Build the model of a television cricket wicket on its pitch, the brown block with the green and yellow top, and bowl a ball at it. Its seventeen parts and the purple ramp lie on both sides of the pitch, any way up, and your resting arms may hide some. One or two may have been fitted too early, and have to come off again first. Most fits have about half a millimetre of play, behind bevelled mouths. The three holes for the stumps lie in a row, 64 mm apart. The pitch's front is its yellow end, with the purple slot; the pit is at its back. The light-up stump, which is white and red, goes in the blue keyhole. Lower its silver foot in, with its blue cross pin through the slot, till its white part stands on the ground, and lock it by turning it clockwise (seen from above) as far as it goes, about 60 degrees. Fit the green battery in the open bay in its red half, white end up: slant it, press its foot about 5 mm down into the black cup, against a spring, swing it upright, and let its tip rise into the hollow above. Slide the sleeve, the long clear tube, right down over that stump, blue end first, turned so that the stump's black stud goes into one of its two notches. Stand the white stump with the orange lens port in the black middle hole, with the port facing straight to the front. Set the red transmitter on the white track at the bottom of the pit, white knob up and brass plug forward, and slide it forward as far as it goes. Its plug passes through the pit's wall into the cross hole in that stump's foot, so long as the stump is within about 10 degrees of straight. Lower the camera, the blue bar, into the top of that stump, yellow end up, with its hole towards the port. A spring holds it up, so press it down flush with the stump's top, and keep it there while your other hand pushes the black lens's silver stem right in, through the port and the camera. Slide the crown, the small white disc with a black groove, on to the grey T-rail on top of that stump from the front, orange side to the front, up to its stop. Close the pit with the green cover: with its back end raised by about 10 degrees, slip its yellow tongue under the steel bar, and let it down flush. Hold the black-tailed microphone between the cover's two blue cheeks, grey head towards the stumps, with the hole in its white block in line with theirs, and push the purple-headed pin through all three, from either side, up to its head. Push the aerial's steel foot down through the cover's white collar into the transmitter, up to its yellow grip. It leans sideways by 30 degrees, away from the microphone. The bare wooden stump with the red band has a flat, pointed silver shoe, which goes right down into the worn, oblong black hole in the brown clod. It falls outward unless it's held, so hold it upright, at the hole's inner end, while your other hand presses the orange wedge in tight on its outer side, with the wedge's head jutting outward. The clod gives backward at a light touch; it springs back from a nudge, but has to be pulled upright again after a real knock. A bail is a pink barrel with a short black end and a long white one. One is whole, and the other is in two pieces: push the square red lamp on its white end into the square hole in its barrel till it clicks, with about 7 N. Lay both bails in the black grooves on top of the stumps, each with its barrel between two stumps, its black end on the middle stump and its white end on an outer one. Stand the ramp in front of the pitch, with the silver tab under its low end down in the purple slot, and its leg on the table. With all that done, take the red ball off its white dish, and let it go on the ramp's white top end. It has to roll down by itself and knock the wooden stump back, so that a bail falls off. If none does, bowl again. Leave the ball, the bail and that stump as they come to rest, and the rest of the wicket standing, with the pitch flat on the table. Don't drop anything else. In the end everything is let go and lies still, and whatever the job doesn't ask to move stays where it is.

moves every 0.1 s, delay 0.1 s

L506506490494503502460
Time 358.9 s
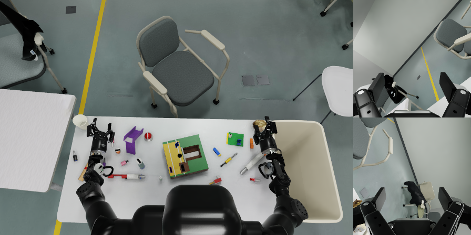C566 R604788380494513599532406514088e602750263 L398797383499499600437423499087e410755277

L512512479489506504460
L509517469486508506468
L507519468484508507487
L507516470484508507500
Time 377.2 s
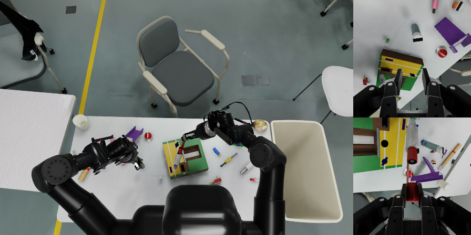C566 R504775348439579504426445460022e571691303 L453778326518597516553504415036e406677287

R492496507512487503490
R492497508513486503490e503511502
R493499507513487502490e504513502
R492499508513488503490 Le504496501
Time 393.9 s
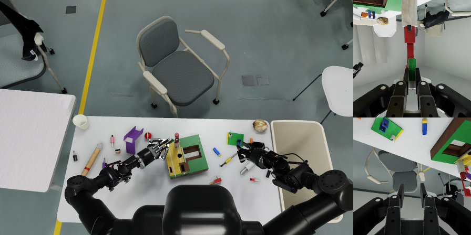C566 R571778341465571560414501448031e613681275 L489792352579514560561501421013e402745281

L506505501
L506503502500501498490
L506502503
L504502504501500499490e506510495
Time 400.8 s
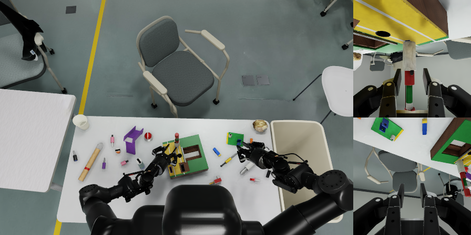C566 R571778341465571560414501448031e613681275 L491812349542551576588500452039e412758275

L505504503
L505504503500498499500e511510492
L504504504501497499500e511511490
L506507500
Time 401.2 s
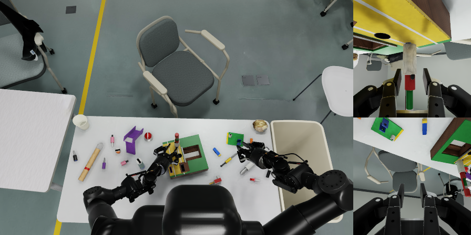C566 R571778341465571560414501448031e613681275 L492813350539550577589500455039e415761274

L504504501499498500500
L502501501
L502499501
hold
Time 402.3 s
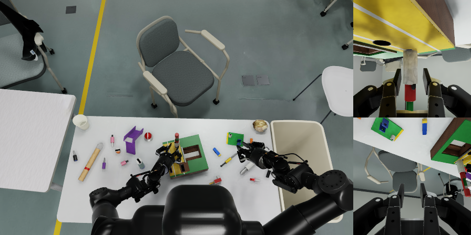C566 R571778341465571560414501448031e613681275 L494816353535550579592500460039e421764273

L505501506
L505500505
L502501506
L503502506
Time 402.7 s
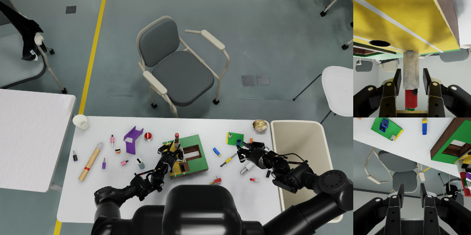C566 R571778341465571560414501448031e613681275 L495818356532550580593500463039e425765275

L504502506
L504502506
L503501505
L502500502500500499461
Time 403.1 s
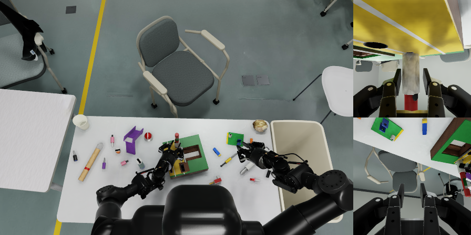C566 R571778341465571560414501448031e613681275 L496819358532550580593500463039e427765276

L502499501500500499461
L501499501500500500472
L501499500500500500472
L501499500500500499472
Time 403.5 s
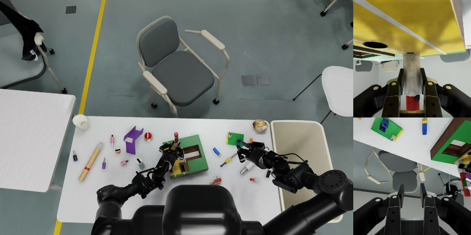C566 R571778341465571560414501448031e613681275 L496819358532550580593500463028e427764276

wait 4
L500500500501506500490
L500500500500512500490
L500500500500515501490
L500500500500515501490
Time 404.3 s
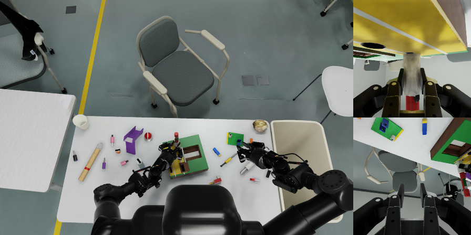C566 R571778341465571560414501448031e613681275 L497819358541550577588499453028e424763277

L499500500500514500490
L499500500500514500490
L500501500501514501490
L500501500501514501490
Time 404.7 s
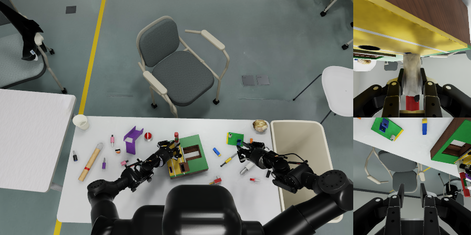C566 R571778341465571560414501448031e613681275 L497819358556549567577499436028e419758281

L500500500500512501490e495486514
L499500500500510501490e497487514
L499500501500509501490
L500500501500509501490
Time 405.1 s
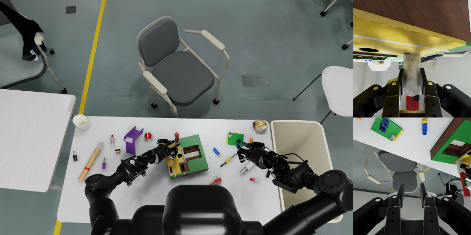C566 R571778341465571560414501448031e613681275 L497819358567549556565499424028e417754285

L500500501500505501490
hold
hold
hold
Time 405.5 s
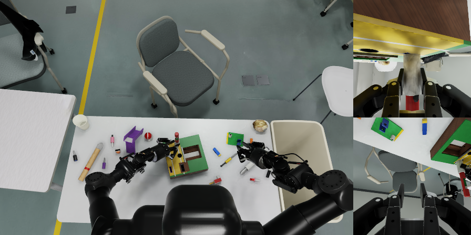C566 R571778341465571560414501448031e613681275 L497819358569550553561499421028e417753287

L499500500501501501514
L499500500501500501510
L499500500500500500508
hold
L499502500
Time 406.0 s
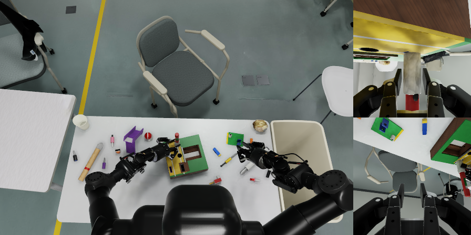C566 R571778341465571560414501448031e613681275 L498819358569549553561500421037e417752287

hold
L491495494
L484489487
L476489486499498503500
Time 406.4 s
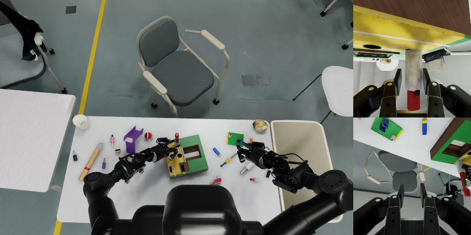C566 R571778341465571560414501448031e613681275 L497817356570549552560499420037e415751286

L475490487499496506500
L478488490498493511500
L479488492497491514500
L476479491499490513505
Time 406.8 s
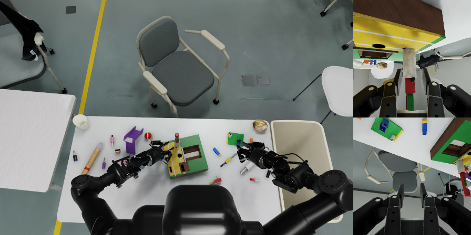C566 R571778341465571560414501448031e613681275 L488813351559558556566505425037e405747283

L469474490499488512505
L467478487499490509500
L469483484499492505500
L468487484499492504500
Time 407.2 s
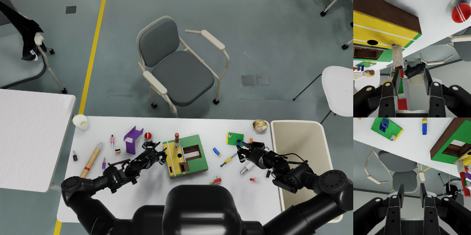C566 R571778341465571560414501448031e613681275 L477802347542566562574514435041e399742280

L467490482498493503500
L467493480498494502500
L466495480499494502500
L467499477498494501500
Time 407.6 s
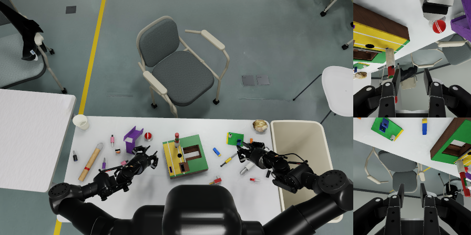C566 R571778341465571560414501448031e613681275 L465797341534568565580516442041e391737272

L467502475498494501500e483488469
L467503475498494501500e485487468
L470511471497494500500
L471515471497494499500
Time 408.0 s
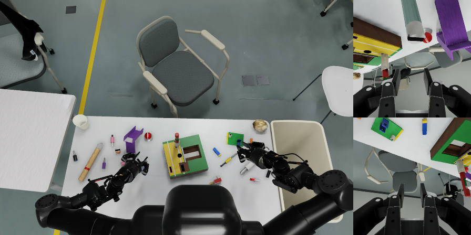C566 R571778341465571560414501448031e613681275 L452797331529568568585515449041e385731261

L472516472497495499500
L480523478496494498500
L488528485495493497500
L495527489496494497500
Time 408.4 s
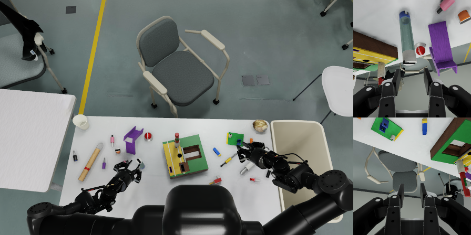C566 R571778341465571560414501448031e613681275 L444804324526569567589510456041e382728254

L498521491497496497500e504516489
L499513494498497498500e503512489
L501513496497497498500
L503511501498498497500
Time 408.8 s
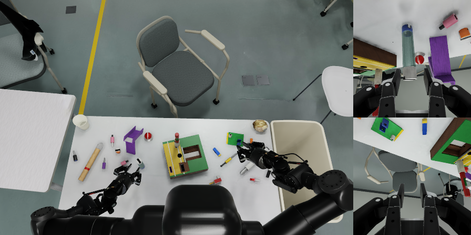C566 R571778341465571560414501448031e613681275 L444810322525570567592506460041e384733252

L504509503498498497500
L503506504499498498500
L503505504499498498500
L503506503499498498500e505511494
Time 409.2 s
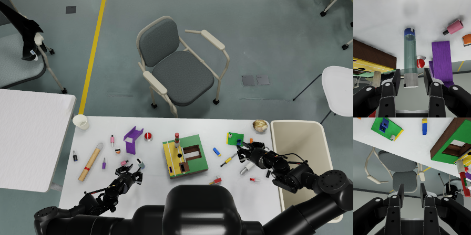C566 R571778341465571560414501448031e613681275 L445813323525571566593502462041e385735252

L503506503499498498500e505512493
L503509498498498498500
L502506498
L501502499
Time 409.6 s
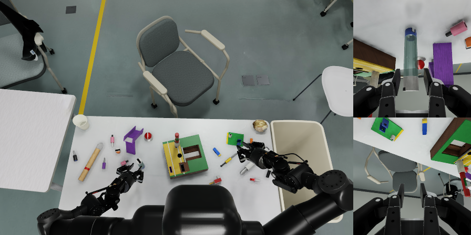C566 R571778341465571560414501448031e613681275 L446815325525570566594500465041e386739251

L500501499
L500502499
L500502498
L500501498
L500501498
L500501498
L500501498
L499501498
L499501499
hold
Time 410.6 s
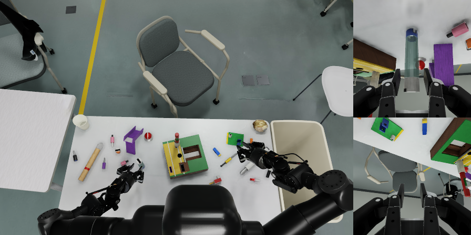C566 R571778341465571560414501448031e613681275 L446815324525571566594499465041e387740251

hold
L502507506
L503513510
L505510510
L505508508
L505507508
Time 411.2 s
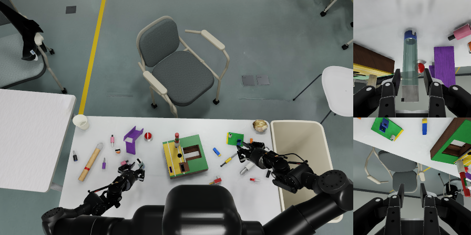C566 R571778341465571560414501448031e613681275 L446819328525571566594500465041e389743252

L505506507
L504505506
L503504504
L503503504e505507497
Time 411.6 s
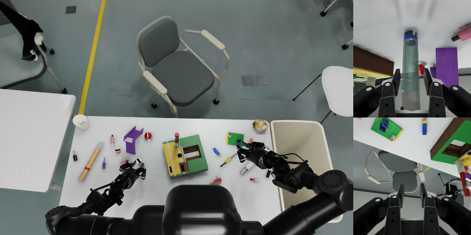C566 R571778341465571560414501448031e613681275 L447822330525571566594499465041e391746254

L503504504e505508497
L503506502
L502506502
L502502502499501500460
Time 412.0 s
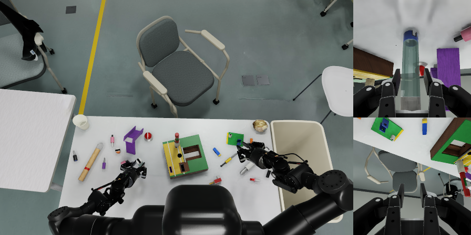C566 R571778341465571560414501448031e613681275 L448823331525571566594499465041e392747253

L502500501499501500460
L501500501500500500471
L501500500500500499472
L501500500500500499472
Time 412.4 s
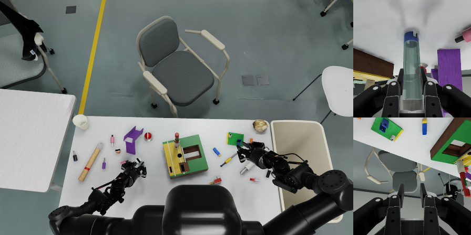C566 R571778341465571560414501448031e613681275 L449823332526571565594499465029e392748254

hold
hold
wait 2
L500487500
L500474500
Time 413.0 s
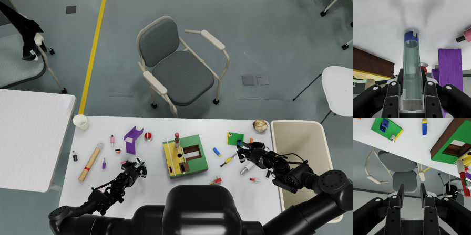C566 R571778341465571560414501448031e613681275 L449823331526571565594498465029e392747254

L502465504501503500490
L504464506500506500490
L511456514500507500490
L517450518501507500490
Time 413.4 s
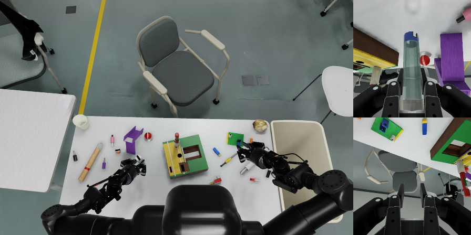C566 R571778341465571560414501448031e613681275 L451808333531573561591496459029e389741257

L523445522502508499490
L525446522501508499490
L528445523502508500490e509498533
L532445522502508499490
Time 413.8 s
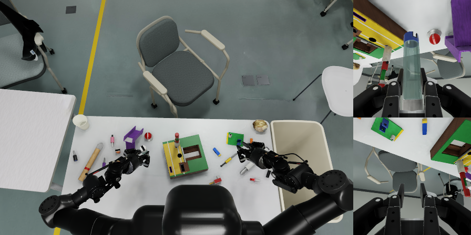C566 R571778341465571560414501448031e613681275 L459790339537573557587495451029e389738265

L537447521502509498490
L538449522502509499490
L544453522502510499490e521475550
L548456523503511499490e523467549
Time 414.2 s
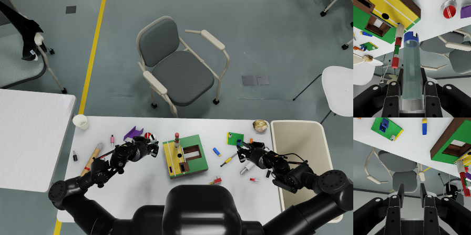C566 R571778341465571560414501448031e613681275 L473772345544574551580493441029e396736281

L541466524504510500490
L536479520504508500490
L529491513502506500490
L524493509502505500490e512481516
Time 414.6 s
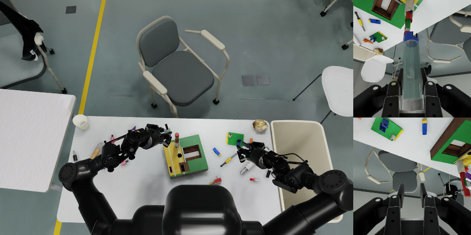C566 R571778341465571560414501448031e613681275 L490762354550572548572495431029e405728295

L516495506501504500490e505477511
L508495509503502500490
L506501509503501501490
L508506504e504489505
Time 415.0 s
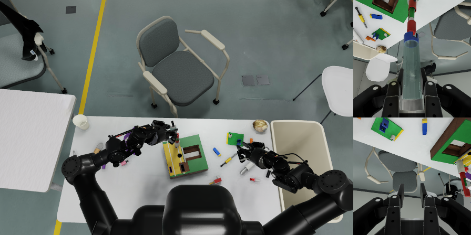C566 R571778341465571560414501448031e613681275 L494762356552571547570497428029e408724299

L507505504501501500490e502484505
L504499506
L503499506503500501490
L504502504
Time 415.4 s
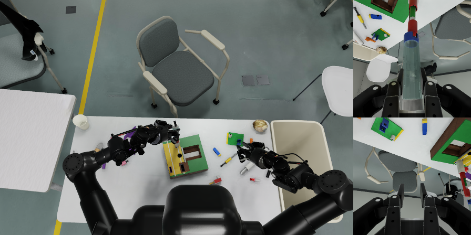C566 R571778341465571560414501448031e613681275 L497764358552571547569498428029e410720301

L505503504e503488504
L504502503501501500490e502485504
L501495503
L499496503
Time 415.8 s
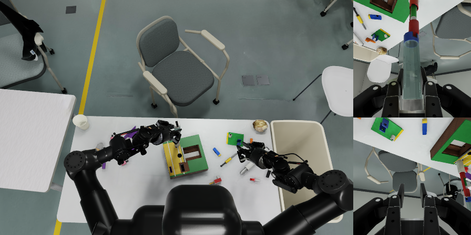C566 R571778341465571560414501448031e613681275 L498766358553571547568498427029e410718302

hold
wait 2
L500501500501498502490
L499504499501495503490
L502506497
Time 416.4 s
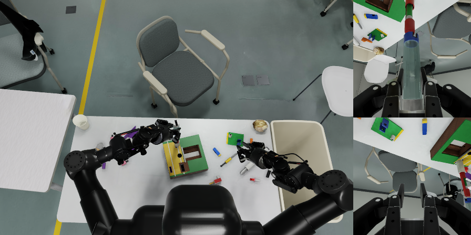C566 R571778341465571560414501448031e613681275 L497766359549571551571501430029e411717302

L503508497e501495501
L501510499e500494501
L500506501
L499512501
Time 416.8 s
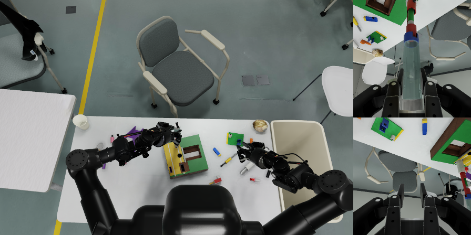C566 R571778341465571560414501448031e613681275 L498769358549571551571501430029e412717302

L499519500
L500523498
L501522498
L501523498
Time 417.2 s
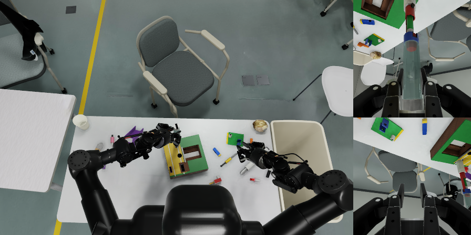C566 R571778341465571560414501448031e613681275 L497776359548571551572502430029e412720302

L501523498
L501523498
L501522498
L501514498
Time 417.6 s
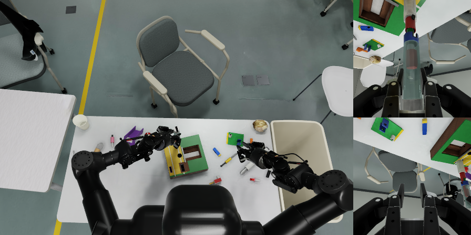C566 R571778341465571560414501448031e613681275 L497784359548571551571502430029e413724302

L501512498
L501512499
L500514498
L500510498
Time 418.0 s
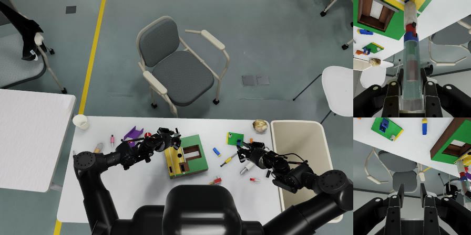C566 R571778341465571560414501448031e613681275 L498789359549571551571501430029e413726302

L500508498
L500508499
L500509499
L500507499
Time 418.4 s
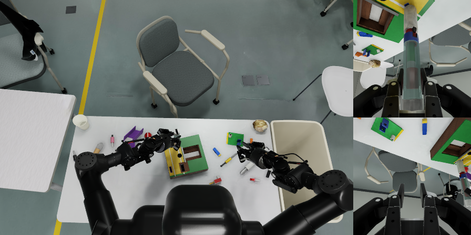C566 R571778341465571560414501448031e613681275 L498792359549571551571501430029e414727301

L500507498
L500508497
L500506498
L500504498
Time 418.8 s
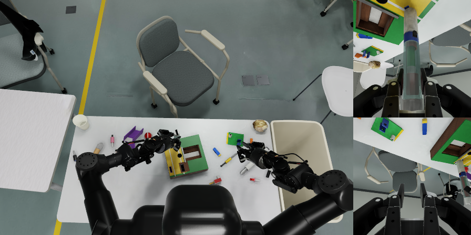C566 R571778341465571560414501448031e613681275 L498793358549571551571501430029e414728301

L500503498
L500503498
L500502498
L500502498
L500502499
L500502499
L500502498
L500502498
L500502499
L500502498
L500502498
L500502499
R505508496495507501500 L500501499
R511516492491514501500 L500500500
R513522488490515501513 L500500500500500500514
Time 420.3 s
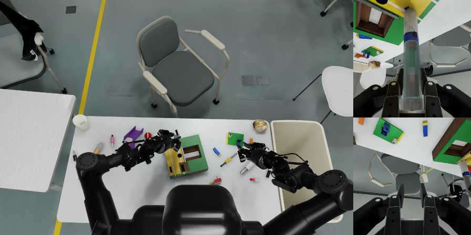C566 R573780340469574560411498455031e613681275 L498794358549571551571501430029e414728301

R513523487490515501513 L500500500500500500510
R514523487489516501508 L494492493500500500507
R513521487489515502500 L488483487
R515521487490515502500 L484479487499498498500
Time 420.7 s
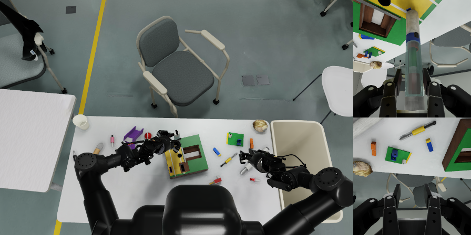C566 R579789335480582554403491478043e613684277 L497792356549571550571501430038e412728300

R517522486490516501500 L483478488498497495500
R516523486489516501500 L480484487495495490500
R514522487489515501500 L478490486493492487500
R514521488490515501500 L475498485492491486500
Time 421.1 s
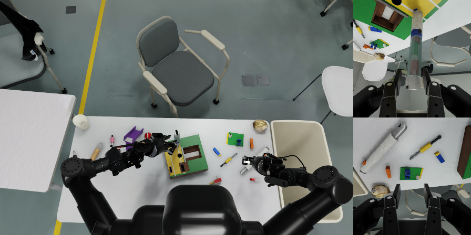C566 R587799329491590543401487507043e612687279 L490784350555567549575487435038e401724293

R514521488490515501500 L475501484492492485500
R514521488490516502500 L472505484491491486500
R513522489490516502500 L472506484491491486500
R514524489489515501500 L473508484492491486500
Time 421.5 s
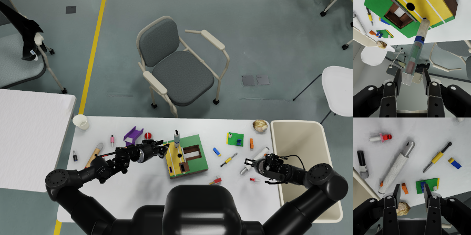C566 R593807325498595531406487533043e611692282 L481783343565559548575462446038e391724281

R514525489489515501500 L472510484492491486500
R512524491490515501500e498519506 L472510483492491486500
R510523492490516502500e497520506 L471511485492491486500
R508522493489516502500 L470512484492491486500
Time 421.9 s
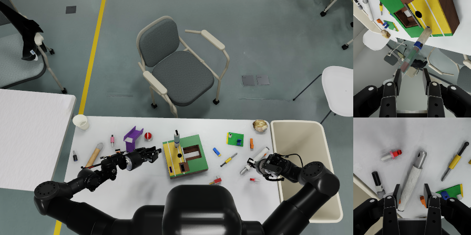C566 R597815321501598519415491552043e610697285 L473786338571550550571443457038e386723272

R506521495490515501500 L470512484492491486500
R502513498494508501500 L479510489494494492500
R501513499495507501500 L482509491495495494500
R500515500494510501500 L484505491496494491500
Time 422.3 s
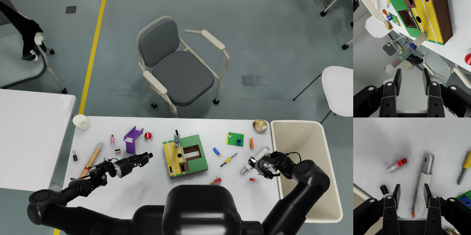C566 R599822320501600507427496568043e607704288 L464789333574542553563429470038e383722265

R499515499493509501500 L482508490495494492500
R499509499496505501500 L490506493497497495500
R499503500 L491504496498497496500
L492502496498497495500
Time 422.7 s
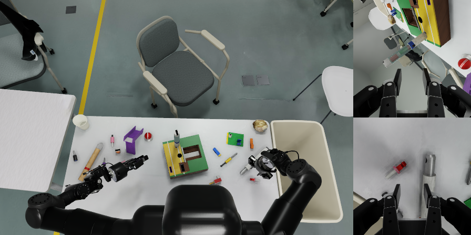C566 R600826320500600500434500575043e605709290 L458790330574537556557421477038e382722262

L492503495497497496500
Re494498505 L492503495498497497500
Re494497505 L493503496498498497500
L493503496498498497500
